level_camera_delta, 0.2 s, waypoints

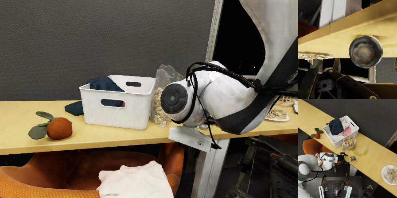R 235 256 545, 52 47 71, -82 6 56, 88. Camera 292, 2 31 95, 100 -6 0

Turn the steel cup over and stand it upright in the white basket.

R501506507517494496501
